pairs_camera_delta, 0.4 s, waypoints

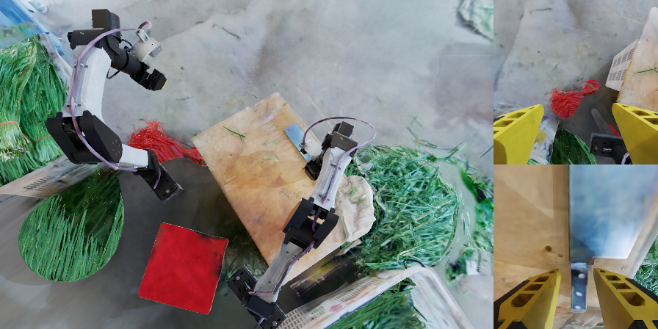R 259 19 916, -1 29 96, 81 -56 18, 45. L -314 -296 814, 27 -5 96, 78 60 -18, 94. Camera 898, 0 -28 -96

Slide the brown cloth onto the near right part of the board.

R: position x=+9 y=-1 z=-35 rotation rx=-0.3 ry=+1.2 rz=+1.3 grip=+1 | L: position x=+0 y=+0 z=+0 grip=+1
